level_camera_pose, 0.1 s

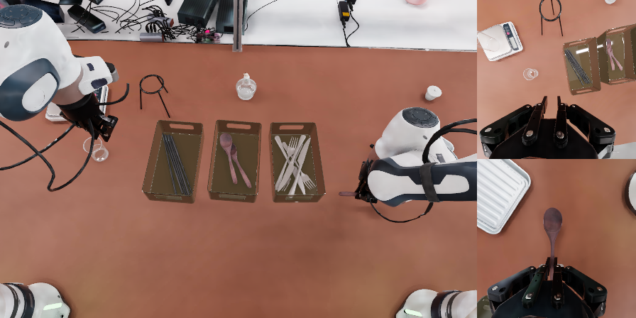R 380 885 329, -1 99 -11, -14 -11 -98, 12. L -334 697 413, 0 100 0, 97 0 -25, 27. Camera 961, 2 89 45, 100 -2 0
R595721332499599489486489402012 L416674353500600500597500475027

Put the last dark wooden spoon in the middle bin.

R590714334499599490494490401000
